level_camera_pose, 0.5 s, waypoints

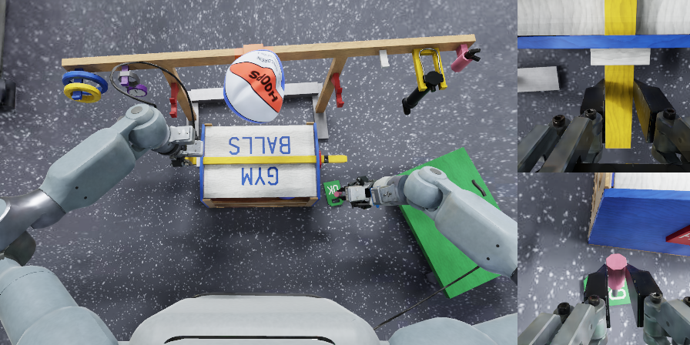R 240 1060 189, -51 86 12, -14 -21 97, 15. L -217 1044 292, 16 99 0, 2 0 -100, 22. Camera 1213, -1 97 24, 100 1 0
R560765297449586512486479597015 L446761323516599500502500400022

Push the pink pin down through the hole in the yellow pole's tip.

R554749313422560519517492598000 L446761323516599500502500400008
